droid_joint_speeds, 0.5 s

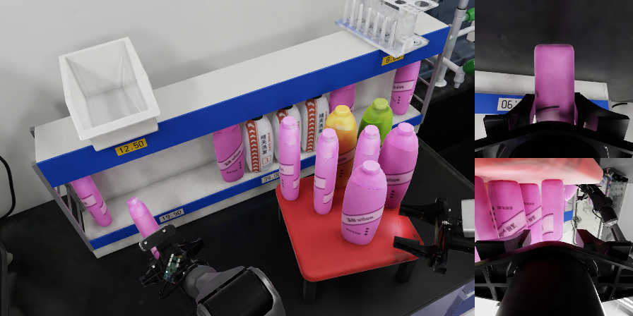R joints 61 67 -10 18 -53 -10, 198 -51 231, 69 72 -3, -72 69 0, 66. L joints 13 109 -51 -1 -14 0, 458 403 83, 77 18 -61, -23 97 -1, 45. Camera -99 369 905, 67 -22 -71, -41 -91 -10

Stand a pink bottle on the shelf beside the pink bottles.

[0.00, 0.00, 0.00, 0.00, 0.00, 0.00, 0.22, -0.01, -0.01, 0.00, -0.03, -0.01, 0.02, 0.61]
